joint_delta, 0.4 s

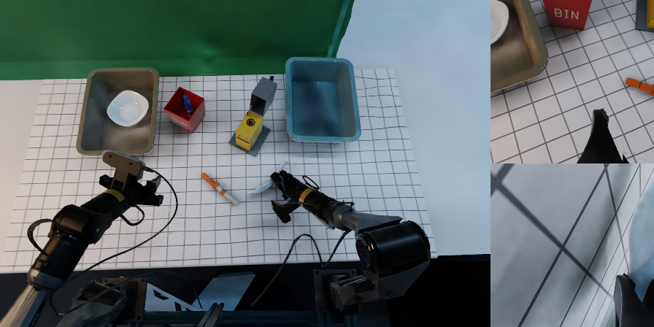R joints 9 101 -23 -36 -40 -83, 317 -141 31, 61 53 -58, 38 45 81, 11. L joints -19 60 -48 -2 41 3, 274 189 206, 59 -24 -77, -37 -93 0, 42. Camera 73 -32 878, 33 -2 -94, -3 -100 1

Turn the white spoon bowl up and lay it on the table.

R499499498496503505531 L466542478510520402501
